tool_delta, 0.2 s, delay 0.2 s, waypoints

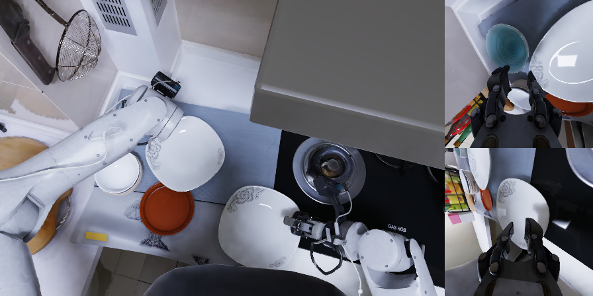R 169 874 103, -63 70 33, 74 67 -2, 23. L -203 851 352, -28 92 28, 81 38 -44, 33. Camera 957, 0 95 32, 100 0 0

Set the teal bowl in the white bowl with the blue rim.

R499522486500500503501 L510504506502496501499
